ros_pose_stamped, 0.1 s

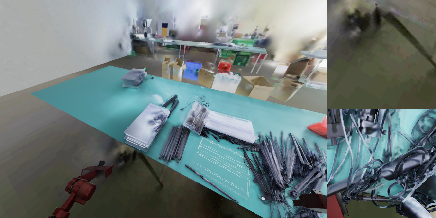R 330 -623 136, 19 -5 -98, -24 -97 0, 74. L 550 395 -26, 61 -1 -79, 1 -100 2, 74. Base. Head 0 40. Camera 222 -1 767, 77 1 -64, 1 -100 0
right_pose: {position: {x: 0.3298, y: -0.6227, z: 0.1359}, orientation: {x: 0.988, y: -0.122, z: 0.095, w: 0.012}}
right_gripper: {position: 0.0738}
left_pose: {position: {x: 0.5496, y: 0.3951, z: -0.0258}, orientation: {x: 0.947, y: 0.006, z: 0.321, w: 0.009}}
left_gripper: {position: 0.0740}
base: {forward: 0.0000, left: 0.0000, turn_left: 0.000}
head: {pan: 0.000, tilt: 0.695}

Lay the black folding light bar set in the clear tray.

right_pose: {position: {x: 0.3299, y: -0.6228, z: 0.1357}, orientation: {x: 0.988, y: -0.122, z: 0.095, w: 0.012}}
left_pose: {position: {x: 0.5495, y: 0.3953, z: -0.0258}, orientation: {x: 0.947, y: 0.006, z: 0.321, w: 0.008}}
base: {forward: 0.0100, left: 0.0000, turn_left: 0.012}
